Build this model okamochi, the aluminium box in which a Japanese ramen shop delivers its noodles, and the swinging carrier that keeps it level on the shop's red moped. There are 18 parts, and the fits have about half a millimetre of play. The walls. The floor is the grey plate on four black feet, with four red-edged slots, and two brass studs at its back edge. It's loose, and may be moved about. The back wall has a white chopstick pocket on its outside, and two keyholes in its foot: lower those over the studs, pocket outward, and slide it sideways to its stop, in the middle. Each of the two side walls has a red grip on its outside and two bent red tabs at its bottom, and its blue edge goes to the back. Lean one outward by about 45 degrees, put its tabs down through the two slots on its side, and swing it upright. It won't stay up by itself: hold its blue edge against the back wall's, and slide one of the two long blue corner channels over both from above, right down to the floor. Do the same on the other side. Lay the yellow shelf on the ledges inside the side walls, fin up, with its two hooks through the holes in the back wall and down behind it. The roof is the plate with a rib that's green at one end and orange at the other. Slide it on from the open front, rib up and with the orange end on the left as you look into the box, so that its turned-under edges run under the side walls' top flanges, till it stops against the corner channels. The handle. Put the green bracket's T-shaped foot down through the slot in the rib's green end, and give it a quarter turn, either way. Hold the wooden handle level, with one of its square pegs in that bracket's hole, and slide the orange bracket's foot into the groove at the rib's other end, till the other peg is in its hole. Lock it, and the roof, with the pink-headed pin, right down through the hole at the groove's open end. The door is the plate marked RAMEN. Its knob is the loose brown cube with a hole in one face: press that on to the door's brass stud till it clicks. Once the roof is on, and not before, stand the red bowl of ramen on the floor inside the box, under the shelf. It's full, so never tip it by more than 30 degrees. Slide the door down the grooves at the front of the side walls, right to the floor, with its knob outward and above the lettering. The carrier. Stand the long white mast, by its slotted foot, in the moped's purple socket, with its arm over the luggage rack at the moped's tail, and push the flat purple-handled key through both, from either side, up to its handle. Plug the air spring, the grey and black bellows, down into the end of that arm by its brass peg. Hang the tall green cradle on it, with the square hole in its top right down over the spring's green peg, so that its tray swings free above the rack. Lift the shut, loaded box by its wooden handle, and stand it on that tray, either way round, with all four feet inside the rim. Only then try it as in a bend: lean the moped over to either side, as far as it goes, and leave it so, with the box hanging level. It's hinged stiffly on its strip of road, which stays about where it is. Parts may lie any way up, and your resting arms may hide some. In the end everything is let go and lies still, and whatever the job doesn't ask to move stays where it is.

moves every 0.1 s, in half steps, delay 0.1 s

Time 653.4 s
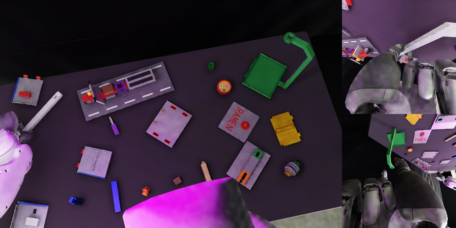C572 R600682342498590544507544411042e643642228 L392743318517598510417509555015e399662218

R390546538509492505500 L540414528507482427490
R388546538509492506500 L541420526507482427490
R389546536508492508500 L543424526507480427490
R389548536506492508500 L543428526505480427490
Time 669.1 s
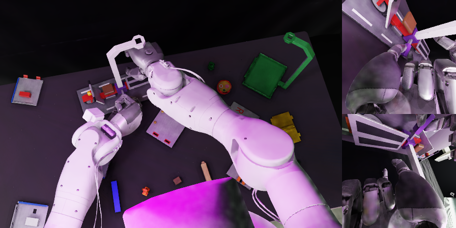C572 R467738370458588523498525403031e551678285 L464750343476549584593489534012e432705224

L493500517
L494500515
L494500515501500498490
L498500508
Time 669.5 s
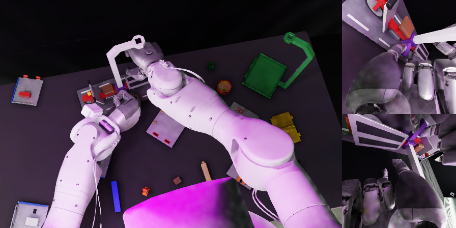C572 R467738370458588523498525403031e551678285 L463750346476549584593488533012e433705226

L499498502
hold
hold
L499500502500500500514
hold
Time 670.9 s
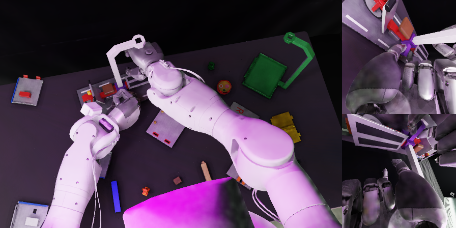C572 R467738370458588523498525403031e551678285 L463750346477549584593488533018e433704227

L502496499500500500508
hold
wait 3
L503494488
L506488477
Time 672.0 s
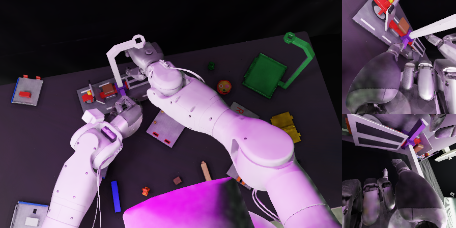C572 R467738370458588523498525403031e551678285 L463741337470541586595506531025e426703219

L465458461519516584500
L465458461521518582500
L465464460525520583500e446456479
L465466460527522582500e446452477
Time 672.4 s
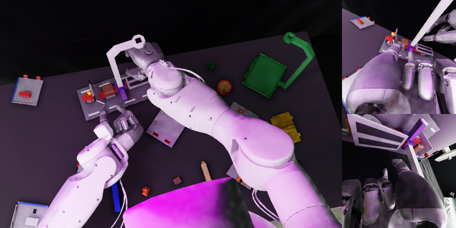C572 R467738370458588523498525403031e551678285 L456733328467504594577558524025e416696213

L462468457528526580500
L462470457528530578500
L462474457529534576500
L463476455530536574500
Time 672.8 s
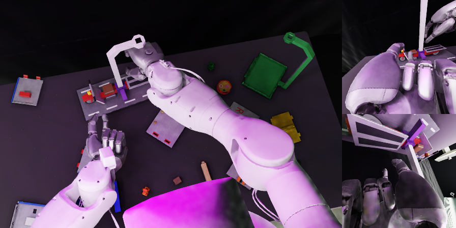C572 R467738370458588523498525403031e551678285 L448726319497470595538588528025e406685207

L463478455528540572500
L461480454526542571500
L459482454526546571500
L457486451524548571500
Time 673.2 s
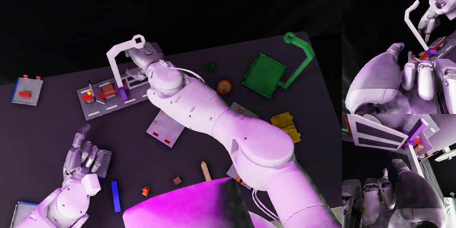C572 R467738370458588523498525403031e551678285 L440721310547463580499591543025e399672199

L455488451522548570505
L455490451520550570505
L454494448518550569505
L455498446518550569500
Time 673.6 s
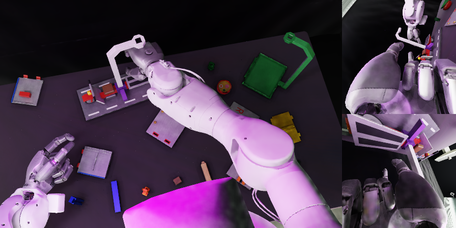C572 R467738370458588523498525403031e551678285 L431719299586489550474574562030e396661194

L453504444518550571500
L451506443516548571500
L450510441515546573500
L448516438517546573500
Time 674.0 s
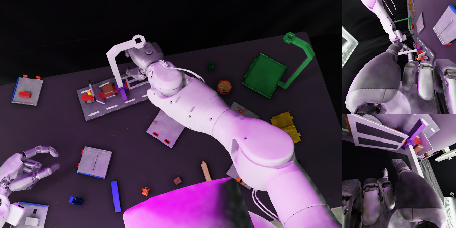C572 R467738370458588523498525403031e551678285 L420721284590542513468545583031e396652189

L448524434517546573506
L446532431519544574506
L444542425519542574500
L443550420519542574500
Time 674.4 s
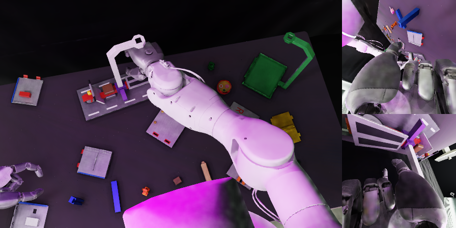C572 R467738370458588523498525403031e551678285 L410728271560580498478519596035e397645184

L443560420520540570500
L445568421520538565500
L456564432513528551500
L469556448510520538500
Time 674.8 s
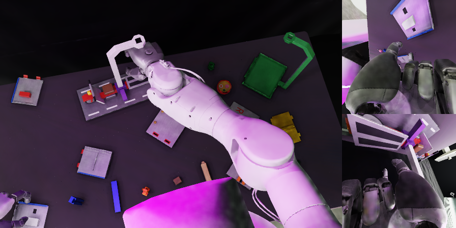C572 R467738370458588523498525403031e551678285 L398742254515599499501501600035e398639180

L482540468506514522500
L491526481503508511500
L496512493501504504500
hold
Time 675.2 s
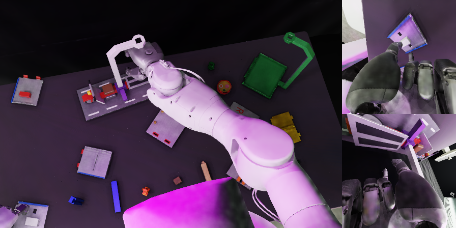C572 R467738370458588523498525403031e551678285 L395748250504600502508498600035e398639180

hold
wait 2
L502512501
L502524501
L502536501
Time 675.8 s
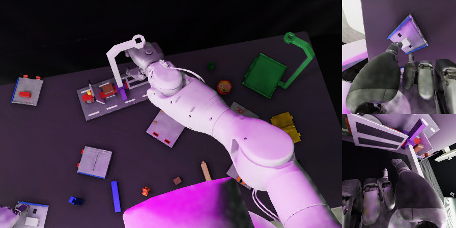C572 R467738370458588523498525403031e551678285 L396751250504600502508498600035e397641181

L501544502
L504534501
L504522501
L502512501502500501489
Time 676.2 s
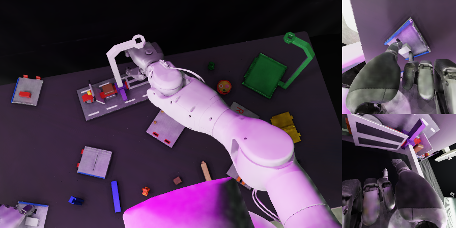C572 R467738370458588523498525403031e551678285 L396758250504600501508498600035e397645183

L506506502502500501489
L504502501499500502484
L504502501500500500490
L502500501500500500489
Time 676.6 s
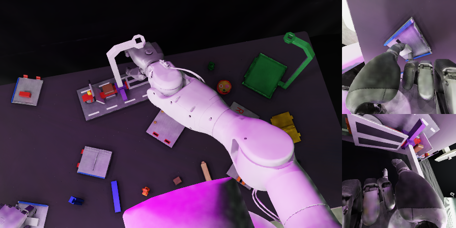C572 R467738370458588523498525403031e551678285 L397758250504600502508498600021e396646184

L500500500500500500489
L501500498500500500489
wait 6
R505490489500498500500 L500484500
R512482478501494502500 L499468502
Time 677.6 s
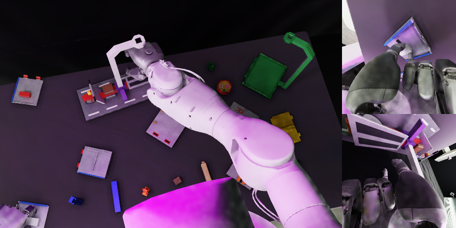C572 R467737368457587523498525403031e556677286 L397757250504600502508498600021e397644183

R531464455507486506500 L516446519497500495490
R541446432509480506500 L536432535493500488490
R549432420510474509500 L551428549492500483490
R546424413513468512500 L561428556491500479490
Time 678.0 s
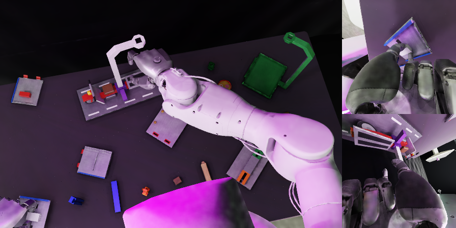C572 R473726354449583520511530405031e577676288 L404744256512599497508502600021e397641182

R545424411515466512500 L567430560491500479490
R541422410516466511500 L567434560491500479490
R535422408516460511500 L570436563490500477490
R531422409517456513500 L572438563490500477490
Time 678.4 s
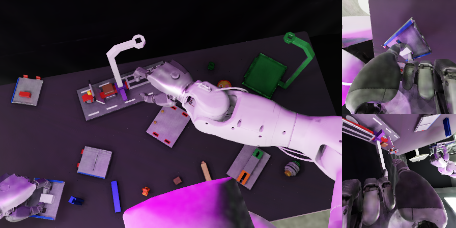C572 R481709334437576513534543416031e599670286 L418730269528596490508508599021e397643184

R521422408521450514500 L574440564490502477490
R511422406523442515500e540462490 L573442566490502477490
R497440427523444515500 L573444566490500477490
R487458449522448512500 L575448568488500476490
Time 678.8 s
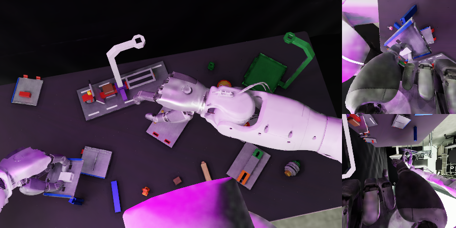C572 R484693315426568497557559443031e607664284 L434718282544588482510515598021e396653192

R480478474514462508500 L577452569488500474490
R479490494509478505500 L579452569490500475490
R488496499504490501500 L581456570488500474490
R496498499 L582460570488502474490
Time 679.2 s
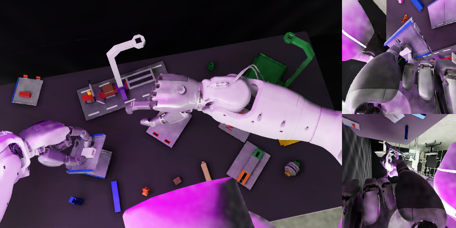C572 R480690311426566487564565460031e604663286 L450708297560576474513522597021e398665206

L574466564490502477490
L567472558491500479490
L547484540494500486490
L529490522496502491490e511500530
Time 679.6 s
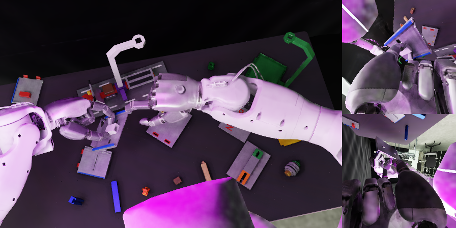C572 R480690311426566487564565460031e604663286 L463703308570565469517527595021e402672219

L512494509e501492513
L503496503
hold
hold
